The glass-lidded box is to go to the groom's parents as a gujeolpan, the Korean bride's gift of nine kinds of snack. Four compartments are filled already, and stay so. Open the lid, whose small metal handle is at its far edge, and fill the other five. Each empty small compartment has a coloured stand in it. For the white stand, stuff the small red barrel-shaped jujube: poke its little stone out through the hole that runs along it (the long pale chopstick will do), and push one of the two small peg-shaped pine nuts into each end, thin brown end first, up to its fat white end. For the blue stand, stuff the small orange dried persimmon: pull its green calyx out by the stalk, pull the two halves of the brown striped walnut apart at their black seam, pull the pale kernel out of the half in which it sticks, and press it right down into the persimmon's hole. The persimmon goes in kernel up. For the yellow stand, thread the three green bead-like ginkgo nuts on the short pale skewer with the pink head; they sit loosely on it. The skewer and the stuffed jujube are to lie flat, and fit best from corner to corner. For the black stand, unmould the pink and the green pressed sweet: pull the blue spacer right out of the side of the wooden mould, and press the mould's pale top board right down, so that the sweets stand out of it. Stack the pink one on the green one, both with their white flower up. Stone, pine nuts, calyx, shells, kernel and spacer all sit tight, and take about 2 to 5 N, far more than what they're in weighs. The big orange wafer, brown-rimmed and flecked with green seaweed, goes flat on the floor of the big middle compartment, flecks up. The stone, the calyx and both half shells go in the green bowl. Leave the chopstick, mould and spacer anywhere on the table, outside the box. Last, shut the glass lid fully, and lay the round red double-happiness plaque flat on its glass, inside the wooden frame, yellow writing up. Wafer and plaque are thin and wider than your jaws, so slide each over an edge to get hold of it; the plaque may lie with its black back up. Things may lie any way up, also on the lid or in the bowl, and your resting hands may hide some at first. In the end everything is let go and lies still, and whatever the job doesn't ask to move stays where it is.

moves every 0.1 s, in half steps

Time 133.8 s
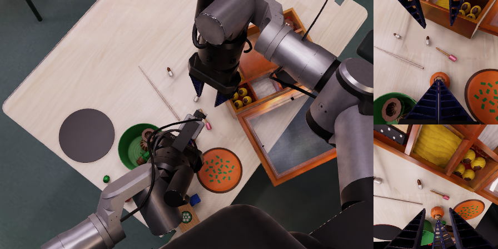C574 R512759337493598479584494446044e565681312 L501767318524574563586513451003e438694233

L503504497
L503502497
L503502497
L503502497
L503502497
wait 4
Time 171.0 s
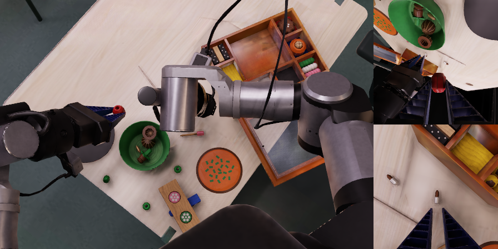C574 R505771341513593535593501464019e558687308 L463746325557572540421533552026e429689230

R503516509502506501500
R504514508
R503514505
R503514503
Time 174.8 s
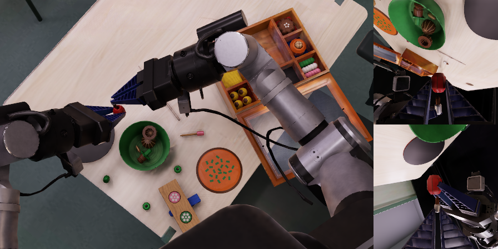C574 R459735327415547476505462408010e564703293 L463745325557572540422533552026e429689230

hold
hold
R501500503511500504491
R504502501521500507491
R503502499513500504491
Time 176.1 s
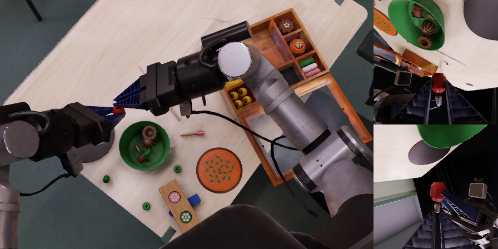C574 R460738327413546481506471404010e566706290 L463746325557572540421533552026e429689230

R503516492
R501514492
R500510494
R500508494
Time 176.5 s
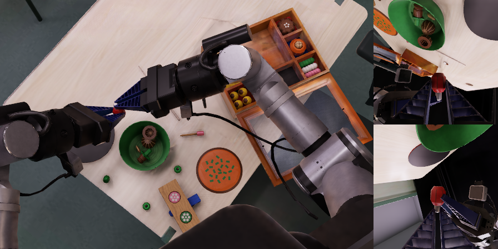C574 R461740326413546481505471404010e566706289 L463746325557572540421533552026e429689230

R500506494
R500506494
R502506494
R502506494
R502506494
R500506494
R499506496
R501506496
R501506496
R502506494
R502506494
R501506496
R501504498500500500514 L497502497496494494490
R500502500500500500509 L492506493492486487490
R500504500500500500506 L481514487483478480490
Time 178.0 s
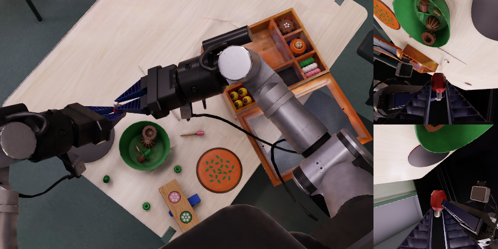C574 R460740326413546481505471405020e566706289 L464744325560569541421541546026e429689229

L471528480478472476490
R499476510 L466530476475468475490
R497454522 L466532474473468474490
R515482539493508477500 L468530477475470473490
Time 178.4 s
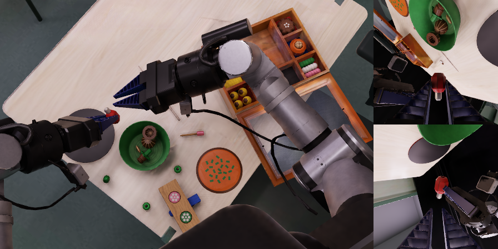C574 R461737329415548481503468405019e566704292 L459747323565562544425563521026e428692226

R539524549484516453500 L468532475475470473490
R550548552483522444500 L469534473473468472490
R550554552485528444500 L471532474473470472490
R553560549488536446500 L469532473475470473490
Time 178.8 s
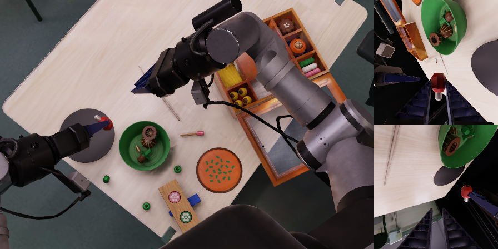C574 R470746338433573486476461411019e566697300 L456750320567556548437578497026e428695223

R553558549494542448500 L469530473475470473490
R552554547501546452500 L469532473473470472490
R548550547504548455500 L471530474473470472490
R546552545509550461500 L471532474475470473490
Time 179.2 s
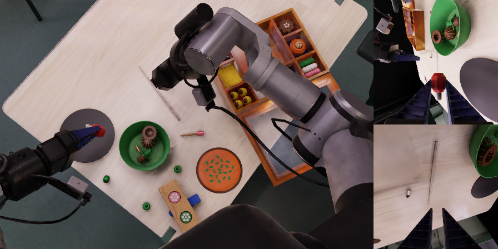C574 R483759350465594506430478432019e562694303 L450753316568549555462587469026e428698218

R546552545514554465500 L473532474477472474490
R541546535516548471500 L478528476480478479490
R530536529515538480500 L480526479482482484490
R514518515508520490500 L486520485490490492490
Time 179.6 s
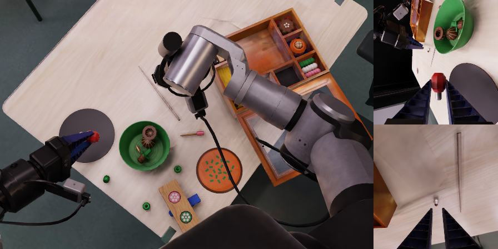C574 R490768356487597523410498456019e557696301 L447756314567544560481588456026e428700214

R503504503 L492516487
R499496504 L495514490
L495514490
L495514490
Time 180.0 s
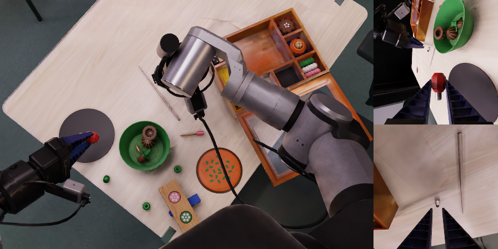C574 R491769357488597523410499457019e556696301 L447756313566544560482588455026e428700214

L495514490
L496510492
L499506496
L499504496
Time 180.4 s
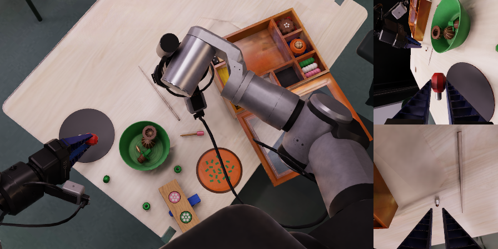C574 R490768357488597523410499457019e556696301 L446757313566545560482587454026e428700214

L501502498
L501502498
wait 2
R499514504500496500500
R498522506503494499500
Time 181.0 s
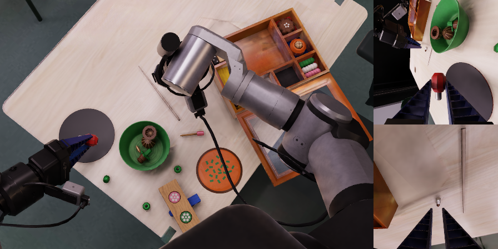C574 R491770358488596524410500456019e556696301 L446757312566546560482587454026e428700213

R497526501501494498500
R496520501500494500500
R497516501
R496514499
